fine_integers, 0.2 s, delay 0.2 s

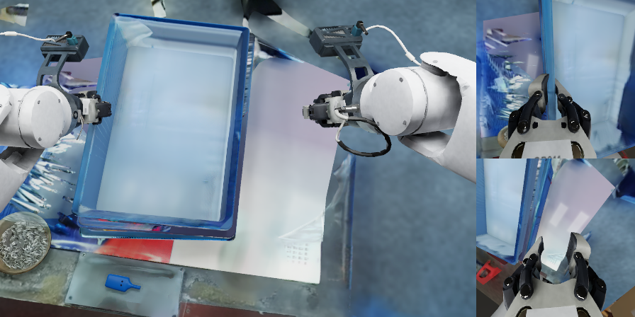R 549 -107 200, 42 33 -85, 24 -94 -25, 45. L 601 270 134, 53 -20 -82, -12 -98 16, 5. Camera 178 32 891, 39 -1 -92, -2 -100 0
54935,-10697,20031,-27453,-2526,-6648,4480,60111,27042,13405,28305,-979,8329,547

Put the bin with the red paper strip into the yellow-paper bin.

54926,-10708,20028,-27458,-2517,-6645,4508,60191,26815,12440,28768,-1245,8580,0
